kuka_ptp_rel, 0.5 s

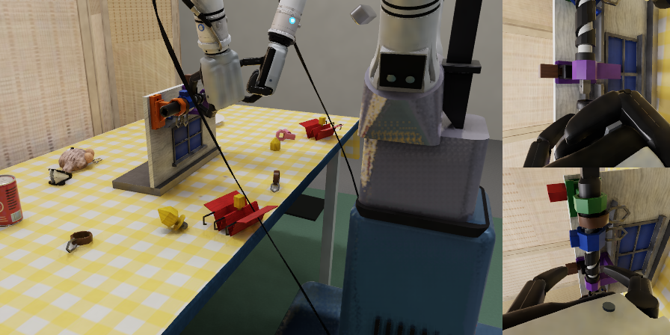R joints 123 -57 -28 -112 -122 10 -66, 391 -56 211, 94 26 -21, -24 5 -97, 43, tips -7 68 134, -6 131 141, -14 89 85, -32 88 81, -51 93 79. L joints -96 -62 -5 -78 -157 47 6, 423 64 194, 85 -24 -46, -48 -2 -88, 22, tips 13 73 133, 16 119 139, 20 86 84, 37 87 77, 55 94 72. Camera -49 878 391, 36 -86 -35, -92 -39 0

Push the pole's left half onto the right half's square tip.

R: PTP_REL {A1 0.73, A2 -1.25, A3 -1.44, A4 0.73, A5 -1.13, A6 0.79, A7 -0.28}
R: GRIP(40.5)
L: GRIP(0.0)
